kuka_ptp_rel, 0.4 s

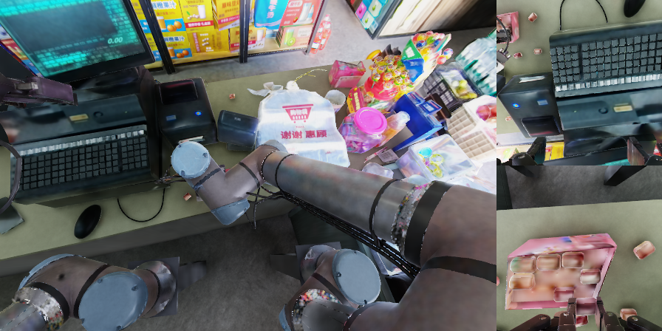R joints 127 -82 127 -148 -98 32, 341 93 90, 27 2 -96, -8 100 0, 23. L joints 72 -127 112 -103 -81 -15, 376 343 438, 51 0 -86, 0 100 1, 87. Camera 74 1 766, 39 -8 -92, -9 -99 5

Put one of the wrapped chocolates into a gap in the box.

R: PTP_REL {A1 0.03, A2 0.07, A3 0.18, A4 -0.40, A5 -0.01, A6 0.03}
R: GRIP(36.0)
